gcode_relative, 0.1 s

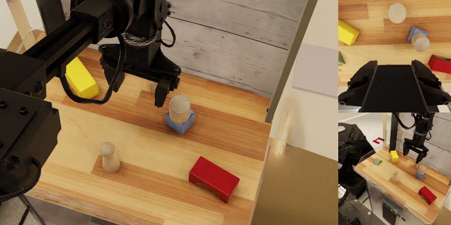R 316 -22 105, -9 2 -100, -8 -100 -2, 50. Camera 7 -148 620, 48 13 -87, 27 -96 0

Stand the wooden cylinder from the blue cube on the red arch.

G91 G1 X0.6 Y-3.2 Z-1.3 A-0.1 B-0.1 C-0.4 S50.4
